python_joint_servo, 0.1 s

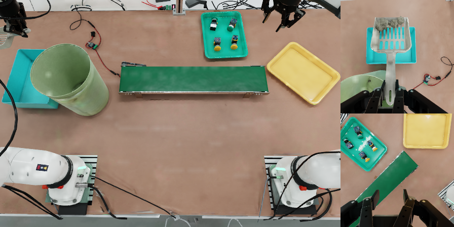R joints 12 -6 9 -103 1 98 67, 494 -328 433, 0 0 -100, -71 -70 0, 55. L joints -6 -11 10 -115 12 105 -87, 502 611 399, 0 20 -98, 100 -4 -1, 22. Camera -47 29 1034, 32 2 -95, 0 -100 -2
right.servo_j([0.201, -0.107, 0.165, -1.800, 0.019, 1.702, 1.161])
right.gripper.move(0.055)
left.servo_j([-0.098, -0.184, 0.170, -2.004, 0.213, 1.827, -1.517])
left.gripper.move(0.022)

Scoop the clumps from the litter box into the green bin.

left.servo_j([-0.158, -0.301, 0.081, -2.104, 0.189, 1.803, -1.657])
left.gripper.move(0.000)
